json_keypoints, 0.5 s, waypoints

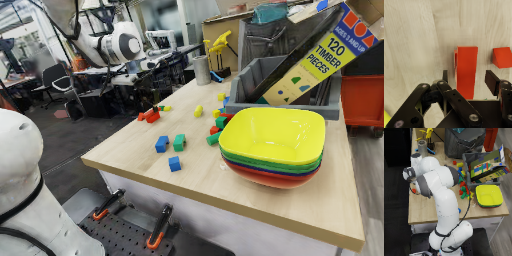R 557 179 51, -2 -1 -100, 18 98 -1, 61. Camera -24 -416 356, 72 50 -48, 47 -86 -19
{"arm": {"points": [559.9, 180.0, 170.5, 550.0, 139.4, 51.0, 564.8, 218.7, 50.1]}}

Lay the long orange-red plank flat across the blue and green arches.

{"arm": {"points": [558.2, 178.7, 167.1, 551.3, 138.9, 47.2, 564.6, 218.2, 47.1]}}
